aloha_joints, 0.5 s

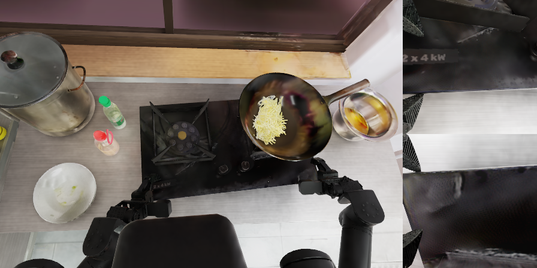R joints 22 -33 -30 -87 61 -27 52, 314 -569 96, 39 -10 -91, 92 10 38, 84. L joints 29 26 -29 -128 -59 29 -45, 256 70 104, 41 -39 -83, -91 -10 -40, 86. Camera 142 -9 1076, 33 -8 -94, -3 -100 8
[0.511, 0.458, -0.513, -2.235, -1.024, 0.508, -0.792, 0.91, 0.379, -0.581, -0.516, -1.516, 1.073, -0.479, 0.900, 0.89]

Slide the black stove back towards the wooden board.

[0.467, 0.458, -0.490, -2.240, -1.023, 0.502, -0.783, 0.84, 0.350, -0.576, -0.508, -1.540, 1.057, -0.466, 0.883, 0.84]
